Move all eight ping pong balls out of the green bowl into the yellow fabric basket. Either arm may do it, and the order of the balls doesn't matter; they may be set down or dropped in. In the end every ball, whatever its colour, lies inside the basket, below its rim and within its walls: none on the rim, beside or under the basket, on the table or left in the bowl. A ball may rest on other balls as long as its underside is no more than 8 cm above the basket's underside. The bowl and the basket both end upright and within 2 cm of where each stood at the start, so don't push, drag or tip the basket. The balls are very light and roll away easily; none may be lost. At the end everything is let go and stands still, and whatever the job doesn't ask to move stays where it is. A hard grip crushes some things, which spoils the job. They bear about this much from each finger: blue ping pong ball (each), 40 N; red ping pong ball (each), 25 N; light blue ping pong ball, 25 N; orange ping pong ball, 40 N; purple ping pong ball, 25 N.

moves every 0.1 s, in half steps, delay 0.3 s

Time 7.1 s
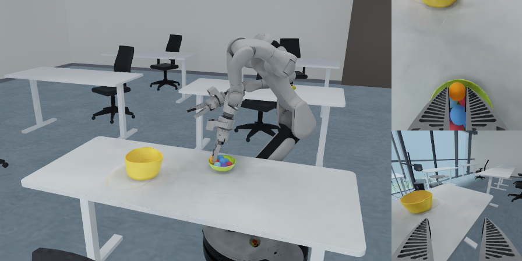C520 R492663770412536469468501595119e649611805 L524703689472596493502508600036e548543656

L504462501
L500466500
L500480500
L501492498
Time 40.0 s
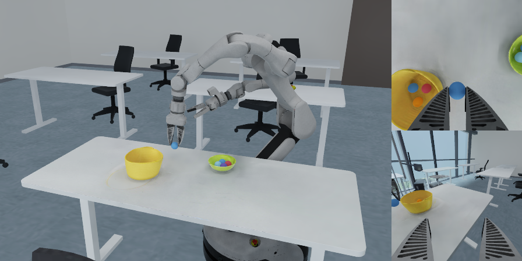C520 R492663770412536469468501595119e649611805 L468677682485599502597515479035e546540667

L432510488498494516500
L436520489496494516500
L436528489496494516500
L441540491498496516500
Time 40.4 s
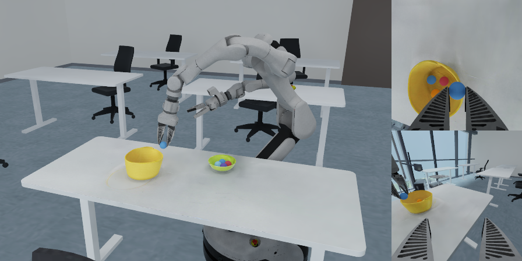C520 R492663770412536469468501595119e649611805 L453677680474596501595526482035e544544668

L446546491498496516500
L461550490497494514500
L469550491498494512500
L481542493499498508500
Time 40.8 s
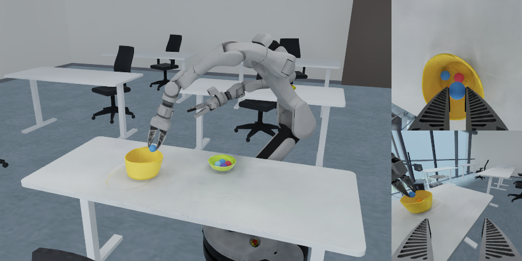C520 R492663770412536469468501595119e649611805 L440682678462592499591538485035e540551669

L489536494498498506500
L496520494499498504514
L500508496498500499509
L522476498
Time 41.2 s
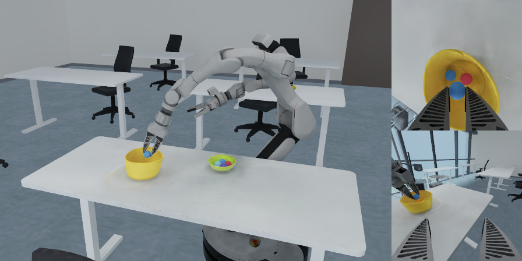C520 R492663770412536469468501595119e649611805 L435690678455589498589544488038e538556670

L542448503
L553424500
L559414501
L535444498
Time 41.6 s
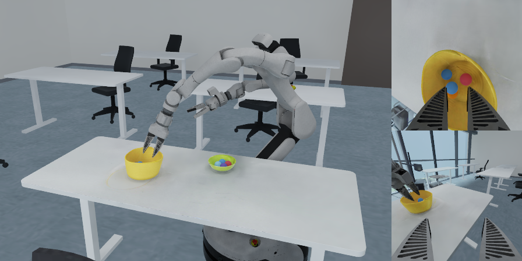C520 R492663770412536469468501595119e649611805 L439686678456590498589543487045e540552669

L507476494
L500496496
hold
hold
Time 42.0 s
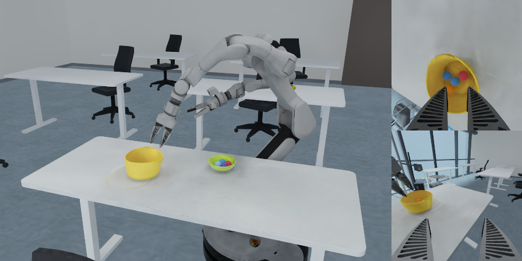C520 R492663770412536469468501595119e649611805 L446675679456590497589544487045e546540666

hold
hold
hold
L513508500501498498500e502500494
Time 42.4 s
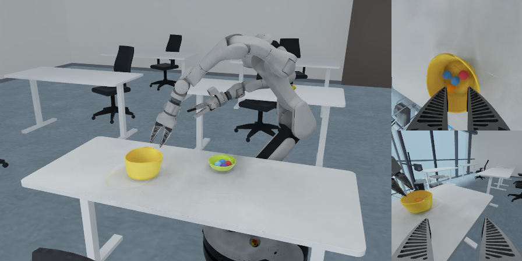C520 R492663770412536469468501595119e649611805 L447675679456590497589544487045e546540665

L547528505505496493500e504500482
L596554512508494484500e509500469
L642570518512492474500e513502458
L677574529514492469500e517504449
L702570536512492466500e521508444
L714558543513494464500e523510442
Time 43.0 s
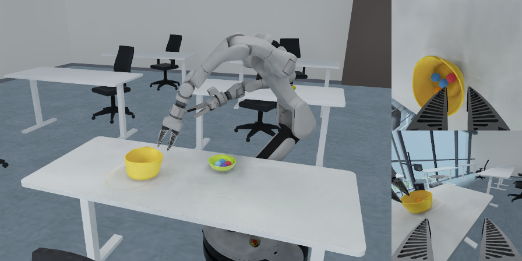C520 R492663770412536469468501595119e649611805 L464684681465594500593535493045e548540660

L716542545512496466500e525510443
L700524546511496470500e526510448
L675512541510498474500e523512455
L634504530508500479500e519510466
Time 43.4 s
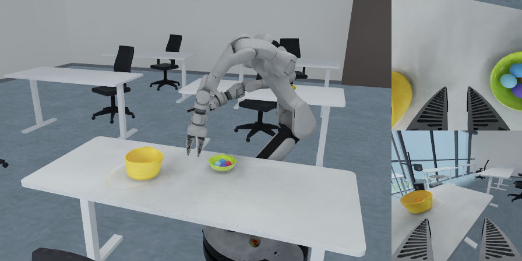C520 R492663770412536469468501595119e649611805 L506696689488599507599512499045e552541650

L580500519505500487500e512506479
L533500508e505504491
L509502503
L506502502
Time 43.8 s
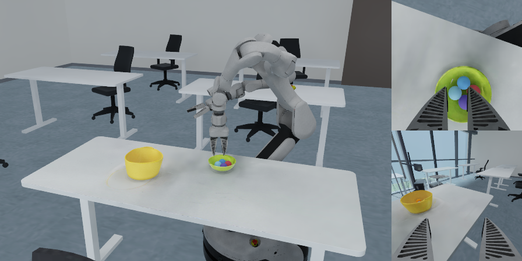C520 R492663770412536469468501595119e649611805 L534697695502599512600497500045e556542643

L504502501
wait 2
L505514504
L507526505
L504540506
L504550506
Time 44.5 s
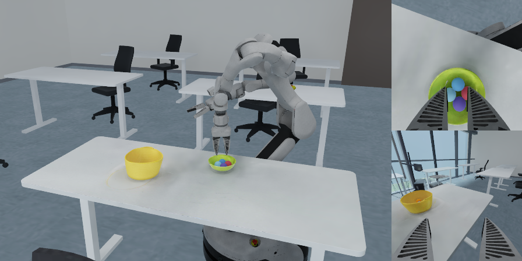C520 R492663770412536469468501595119e649611805 L535698696503599513600497500045e555544642

L505544504
L504534501
L500526500
L499520502
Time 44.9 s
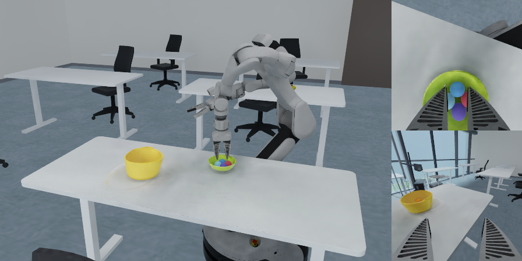C520 R492663770412536469468501595119e649611805 L536707697504599513600496500045e551550643

L497514501500502500495
L496510499500502500495
L498506499500500500495
L499502502500500500495
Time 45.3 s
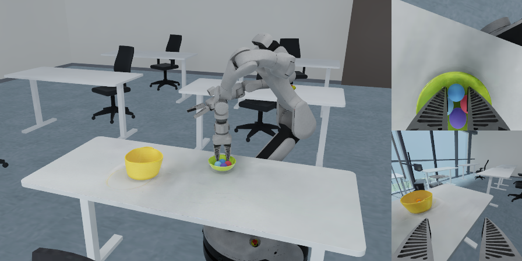C520 R492663770412536469468501595119e649611805 L536710697504599513600496500041e550553644

L497502501502500501495
L498500499502500501495
L498494499500500500495
L498488499
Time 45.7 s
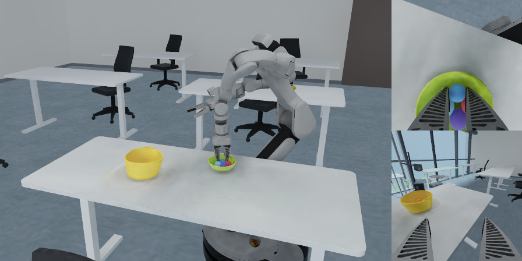C520 R492663770412536469468501595119e649611805 L536710698504599513600496500036e549553644

L496464494499500502508
L495444492
L488438491
L484442492
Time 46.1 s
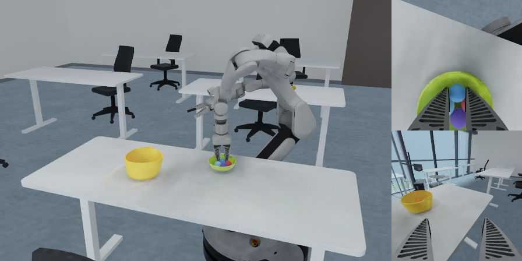C520 R492663770412536469468501595119e649611805 L537708697504599513600496500036e551551643

L488466493
L493488495
hold
hold
